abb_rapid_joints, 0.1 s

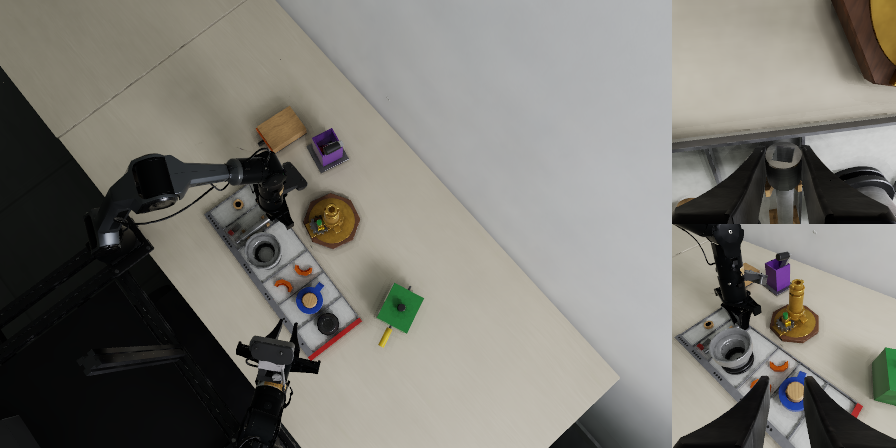R joints 35 48 -33 8 25 -11, 211 -135 257, 63 51 -58, 63 -78 0, 24. L joints -21 125 -82 -14 61 -10, 341 130 25, -18 -16 -97, -2 -99 17, 25. Camera 278 -204 1387, 12 16 -98, 79 -61 0
T_ROB_R: MoveAbsJ [35.0,47.8,-33.2,8.5,24.6,-11.2], vmax, fine, tool0;
T_ROB_R: g_MoveTo 23.8;
T_ROB_L: MoveAbsJ [-20.8,125.2,-82.4,-14.1,60.6,-9.5], vmax, fine, tool0;
T_ROB_L: g_MoveTo 24.8;

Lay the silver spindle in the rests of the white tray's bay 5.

T_ROB_R: g_MoveTo 24.3;
T_ROB_L: MoveAbsJ [-20.7,124.8,-82.3,-14.1,59.6,-9.7], vmax, fine, tool0;
T_ROB_L: g_MoveTo 0.0;
